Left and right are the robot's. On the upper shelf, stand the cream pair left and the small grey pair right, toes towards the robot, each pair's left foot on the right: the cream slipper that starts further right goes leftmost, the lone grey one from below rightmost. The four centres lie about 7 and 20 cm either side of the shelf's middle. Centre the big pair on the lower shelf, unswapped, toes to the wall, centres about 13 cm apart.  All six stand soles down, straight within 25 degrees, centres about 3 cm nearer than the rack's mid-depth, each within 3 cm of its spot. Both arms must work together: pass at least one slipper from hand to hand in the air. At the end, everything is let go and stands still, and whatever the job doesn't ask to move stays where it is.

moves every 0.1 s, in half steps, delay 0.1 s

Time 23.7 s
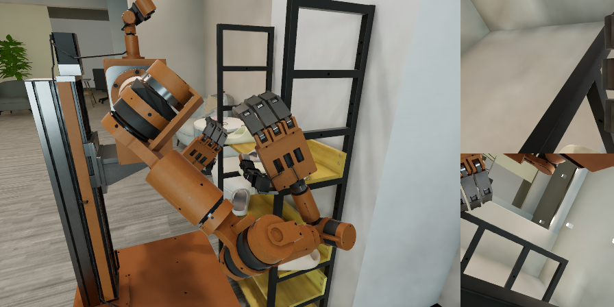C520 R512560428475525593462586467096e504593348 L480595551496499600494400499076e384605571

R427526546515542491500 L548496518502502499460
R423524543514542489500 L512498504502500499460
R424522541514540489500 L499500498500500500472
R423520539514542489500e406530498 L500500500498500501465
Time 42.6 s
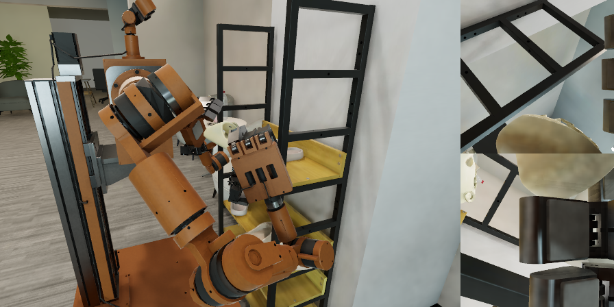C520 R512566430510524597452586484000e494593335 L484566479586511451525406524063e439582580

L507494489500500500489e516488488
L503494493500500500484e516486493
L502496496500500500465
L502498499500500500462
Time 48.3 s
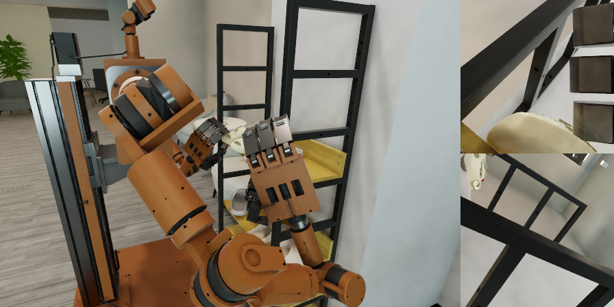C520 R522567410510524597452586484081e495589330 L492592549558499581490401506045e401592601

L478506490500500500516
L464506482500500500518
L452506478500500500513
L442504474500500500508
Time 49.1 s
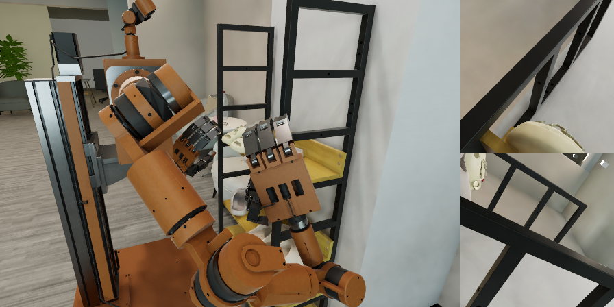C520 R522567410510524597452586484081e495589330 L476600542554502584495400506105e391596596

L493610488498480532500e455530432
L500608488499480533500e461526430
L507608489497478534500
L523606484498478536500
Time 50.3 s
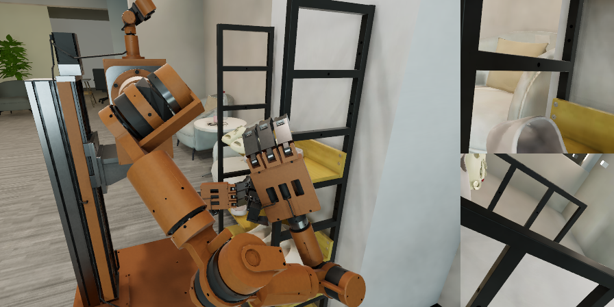C520 R522567410510524597452586484081e495589330 L498664532495532595568431526107e392606554

L556572497486490543500e541490448
L531540498491494524500
L508510498497498507500
hold
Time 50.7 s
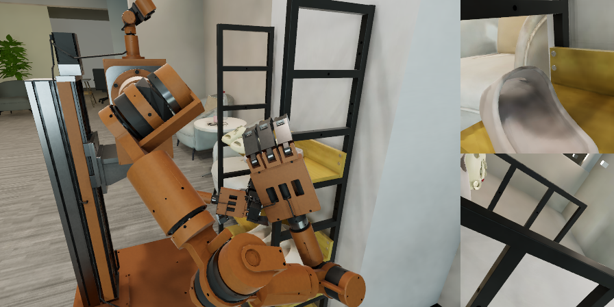C520 R522567410510524597452586484081e495589330 L508675532481535592580451535107e399604546

hold
hold
hold
R478524537501500497515 L500510531
R458548574499500494515 L497520562
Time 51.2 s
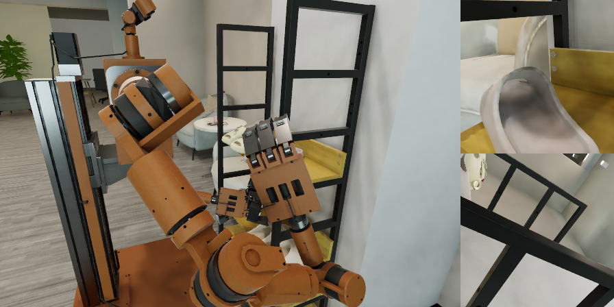C520 R522567411511523597452586484086e494590331 L508675532482535592580451535107e398605547

R443556588498500492500 L495524578
R443552585499502494500 L496524575
R439554585499500494500 L498514543500498500464
R439554585498500492500 L499502514500498500464
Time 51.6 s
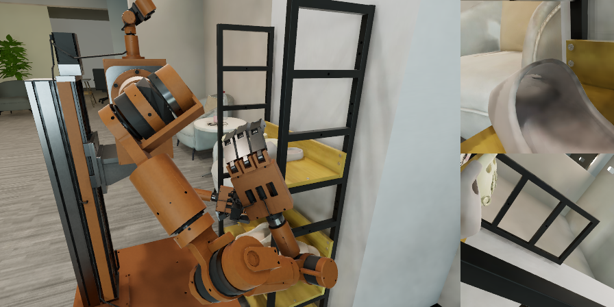C520 R511578428513524596456589484095e492596340 L506680547481535592580451536089e397606556

R439552585499502491500e474532562 L500500500500500500484
R436550585499502491500e471532564 L501500497500500500480
R435548586498502492500 L500500500500500500460
R434548581498502492500 L500500500500500500460
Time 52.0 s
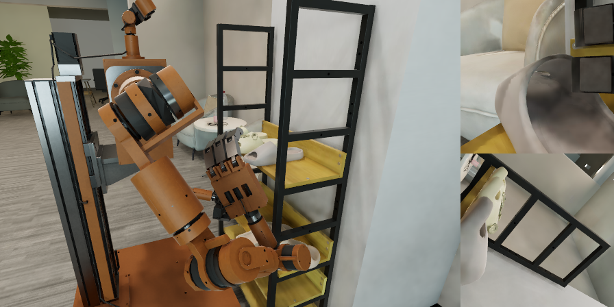C520 R498589446516523596462591484095e488602353 L507681547480536591580452536037e398606556

R430548581498502492500 L500500500500500500486
R430544581497502490500 L500500500500500500483
R427546581497504490500 L499478494
R427546576498504492500 L498456485
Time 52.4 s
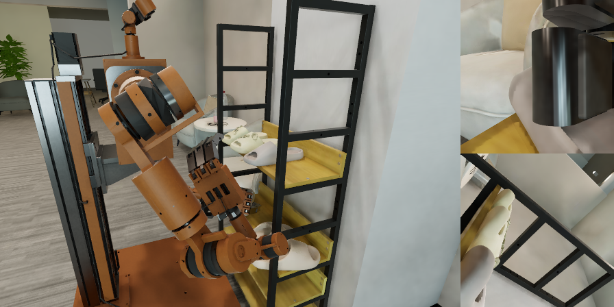C520 R484599464521524595467593484095e483606364 L507680547480535591580452536000e397606556

R424544580497504490500 L498448480
R425540582497504488500 L496450481
R432530585499500482500 L489470478498514489500
R438524591497496476500 L482486474498528478500
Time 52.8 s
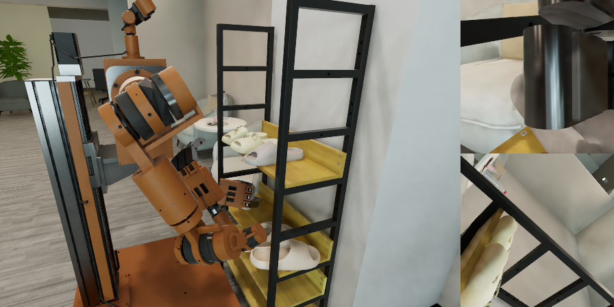C520 R469608481526523594475595483095e478607376 L507669542483537591579450535000e391606556

R464512556500498484500 L476494479501534478500
R490502515e493500516 L472502480499536482500
L471504490500538484500
L467506492499540487500
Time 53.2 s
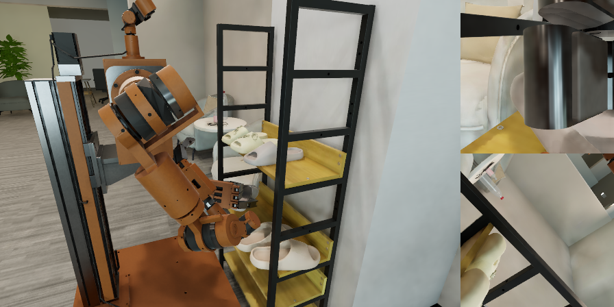C520 R463610490528521594484597483095e478607384 L500669537515540590578439515000e390604576

L465506495499542491500
L464504498499540491500
L463502501500540493500
L463500504500542493500
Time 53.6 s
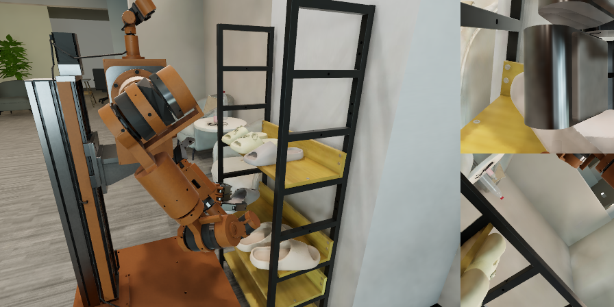C520 R463610490528521594484597483095e478607384 L493671535540541582576435496000e393599591

L463496508501542495500
L462494506500542496500
L464488510500542496500
L465486512501542497500
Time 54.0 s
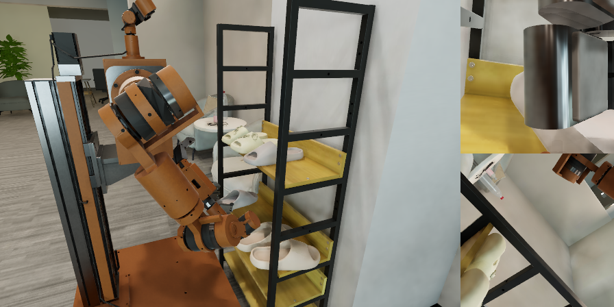C520 R463610490528521594484597483095e478607384 L483670536567540562568432471000e400590605

L465482512501542497500e522462541
L465478512501542497500e520464534
L463476513501540497500
L466472513501540497500
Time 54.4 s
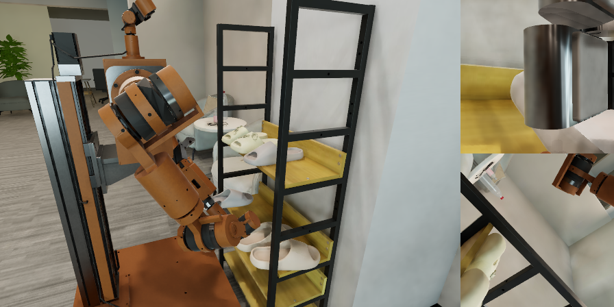C520 R463610490528521594484597483095e478607384 L475665538583540539555431452000e405582612

L466468513501542497500
L466466513501542497500
L467462515501542497500
L469460514501540497500
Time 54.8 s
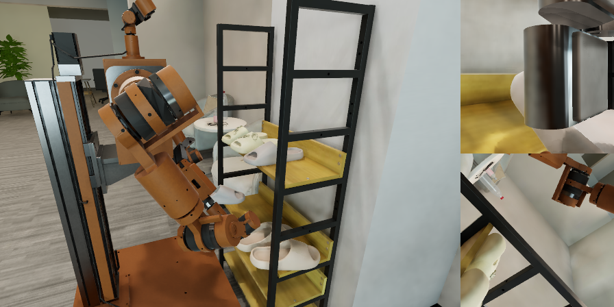C520 R463610490528521594484597483095e478607384 L469659541591539515539431440000e412575617

L469458514501540497500
L468456512499542498500
L469452514498544497500
L469450514498542497500
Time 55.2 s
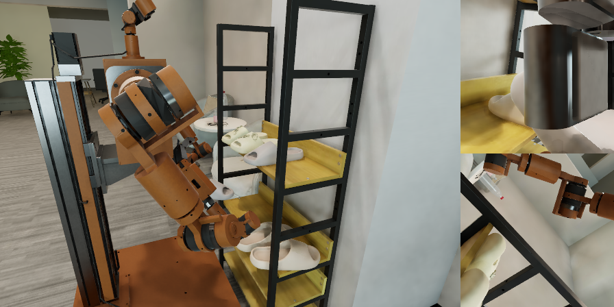C520 R463610490528521594484597483095e478607384 L461650544592537486518430431000e420568618

L469446514498542497500
L470446513496542498500
L473442514496542498500
L472440512495540496500
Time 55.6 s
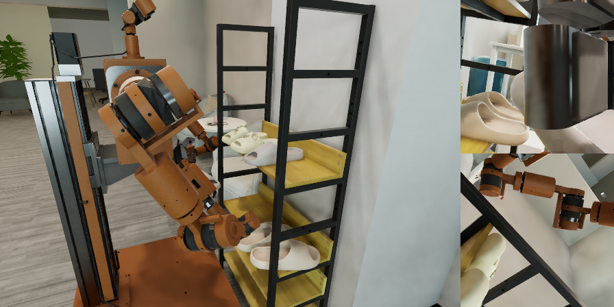C520 R463610490528521594484597483095e478607384 L454637547582534454492428431000e430562616

L472436512492540498500
L474436511490540499500
L476434510489540497500
L476434510487540498500
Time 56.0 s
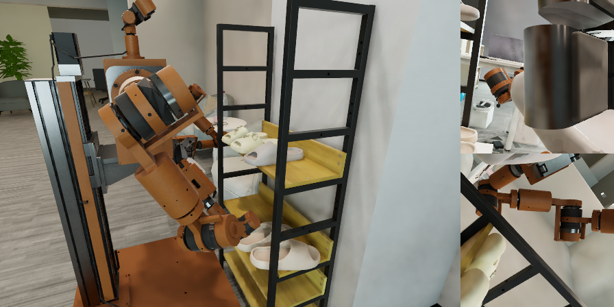C520 R463610490528521594484597483095e478607384 L449625549568529433474424441000e437558613

L487460505493524500500
L498490501498506501500
hold
hold
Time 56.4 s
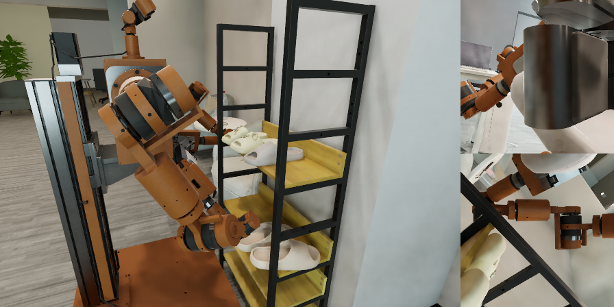C520 R463610490528521594484597483095e478607384 L447619550557526422465422448000e441555610

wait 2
R490496511499502498500 L506504487500498500500
R479492519498502497500 L512506474501496502500
R474496539499502498483 L509504483
R473504556500502500483 L502500496
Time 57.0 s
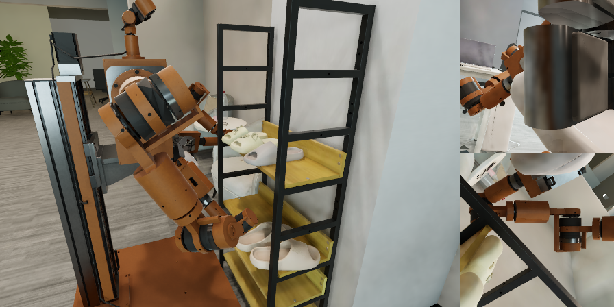C520 R460609493529521593485597482085e476607385 L448620548558527424467422447000e442556609

R478502546500500500482
R487494529500498500477
R495494515500500500488
R498496508502500499484
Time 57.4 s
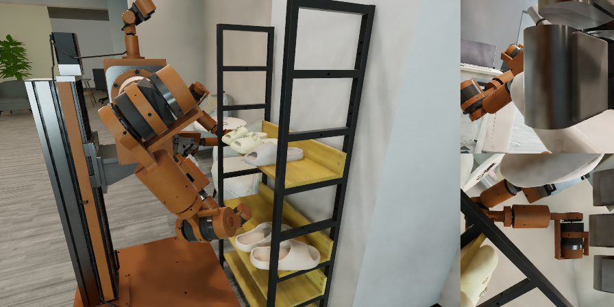C520 R456609501529522593484597482048e475606392 L448620547559527424467422447000e442556609

R499498503500500500463
R498500501500500500460
hold
hold
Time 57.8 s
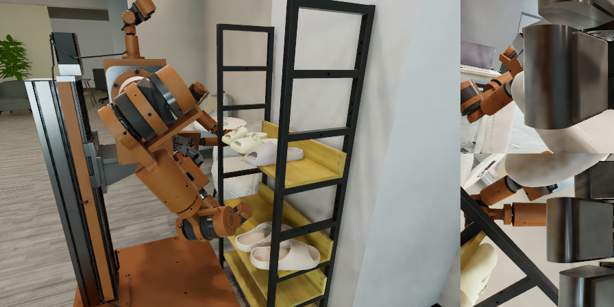C520 R457609502530521593484597483000e475606393 L448619547558527423467422448000e442556609

hold
L500500500500500500540
L500500500498500501540
L502500499498500501540
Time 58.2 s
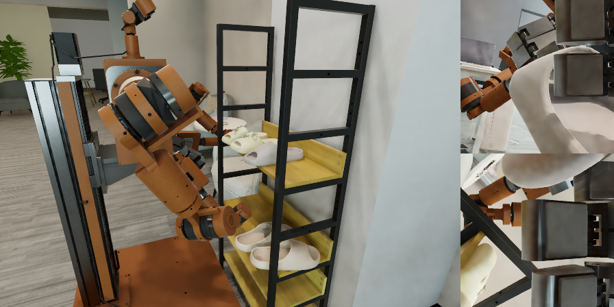C520 R457609502530521593484597483000e475606393 L448619548558528423467422447040e442556609

L500500500501500502540
L500500500500500500529
L500500500500500500515
hold
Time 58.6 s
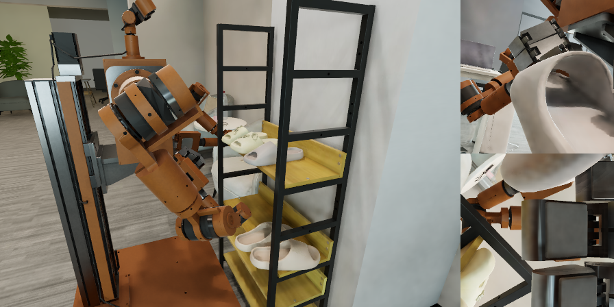C520 R456610502529522593485597482000e475606393 L448619547558527423468421448096e442557608

hold
hold
hold
hold
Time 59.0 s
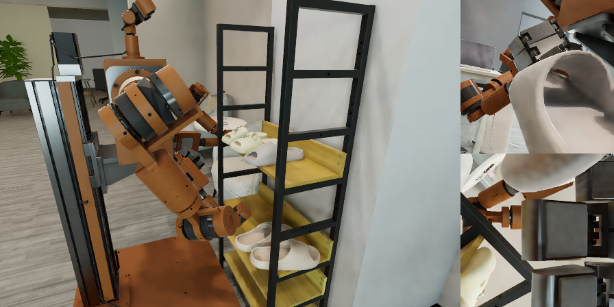C520 R456610502529522593485597482000e475606393 L448619547558527423468421448095e441557609

hold
L481510539
L464518580
R536470497511512498500 L457524596
R572442496522526498500 L457524596
R582426493530530499500 L473514556
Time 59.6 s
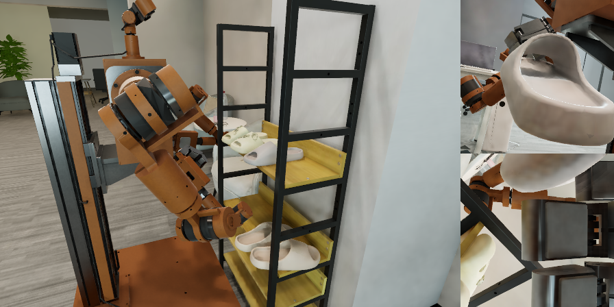C520 R461605502535516592485598489000e475606392 L442622562559526423467421448095e439559610

R571422490528528497500 L492504514
R565414487530528499500
R556412485529526501500
R556418476527528502500
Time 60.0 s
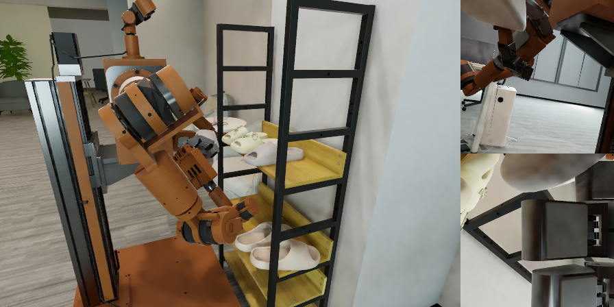C520 R477585499556494583486598517000e475606390 L439624567558528423468421447095e437561610

R555428472524532502500
R561452461517536501500 Le510494494
R567472456511538503500 Le512494493
R572488445507538508500
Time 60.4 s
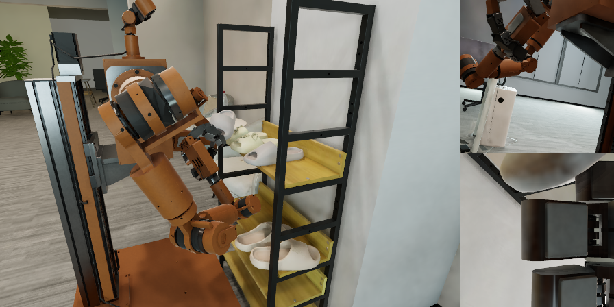C520 R491574492576484563492594533000e471607385 L439624567558527423468421448095e438561610

R573494443506538510500
R573490443504538511500
R568484446504538511500
R560478453501540506500
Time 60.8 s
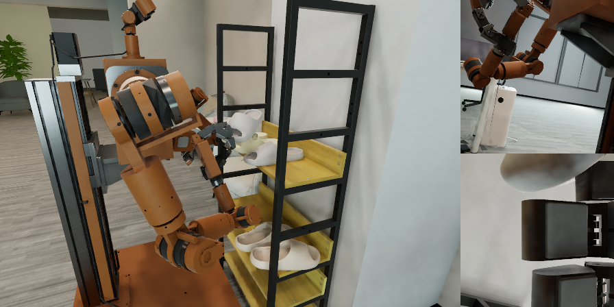C520 R504571481590487542495592539000e465609377 L439624567558528423468421447095e438561610

R549476461495540503500
R545484459492540502500
R544496457491538505500
R543506451492538507500e443494483
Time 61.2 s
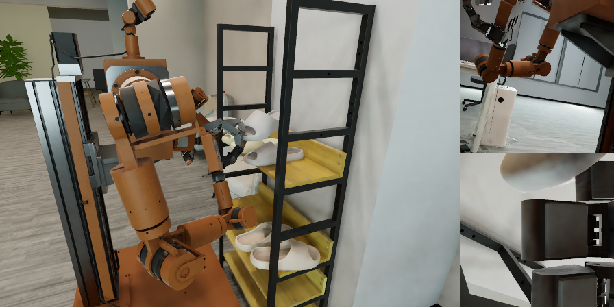C520 R515567472599491514504593537000e455608371 L439624567558528423468421447095e439560610

R545512443491540508500e441490484
R538526447486538508500 Le510496494
R533538450485536509500 Le512494493
R517558462482532513500
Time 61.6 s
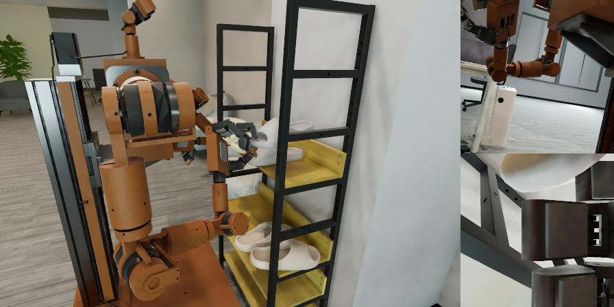C520 R524570461599496485508596527000e444606367 L439624567558527423468421448094e439560609

R504572472480530517500
R509570492487516510500
R520564507
R518550508
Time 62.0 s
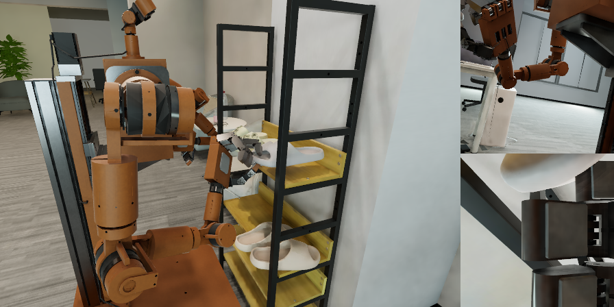C520 R527585456595501469504599515000e436604366 L439624567558528423468421447094e440560609

R512538504
R505524501
R502516499
R500508500
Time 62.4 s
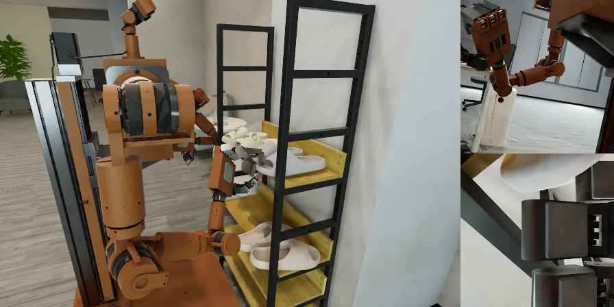C520 R529593457595501469504599515000e440606369 L439624567558528423468421447094e440560609

hold
hold
hold
R500500500500500500530
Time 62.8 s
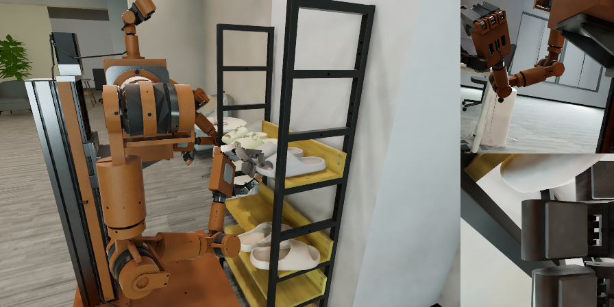C520 R529593457595501469504599515000e440606369 L439624567558528423468421447094e440560609

R500500500500500500530
R498500501500500500511
hold
hold
